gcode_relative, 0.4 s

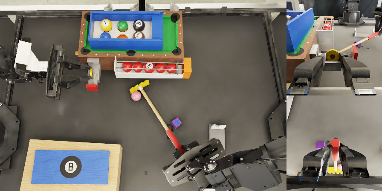R -57 -100 65, 34 19 -92, -48 88 0, 13. L 154 154 116, -2 -100 0, -100 2 0, 25. Camera -144 -2 782, 33 0 -95, -1 -100 -1

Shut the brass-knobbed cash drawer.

T1 G91 G1 X-16.4 Y-8.6 Z4.3 A-0.2 B0.5 C0.3 S0.0
T2 G91 G1 X0.0 Y0.0 Z0.0 A0.0 B0.0 C0.0 S0.0
